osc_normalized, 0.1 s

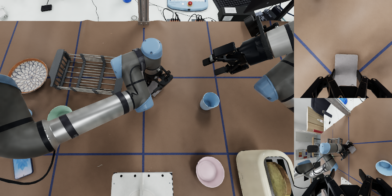R 473 -238 305, 0 71 -71, -1 -71 -71, 87. L 552 -47 8, 0 0 -100, -70 71 0, 77. Camera 188 -17 791, 35 -1 -94, -1 -100 1

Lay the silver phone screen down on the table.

[0.000, -0.001, 0.002, 0.000, 0.000, 0.000, -1.00, 0.001, -0.004, 0.023, 0.000, 0.000, 0.000, -1.00]
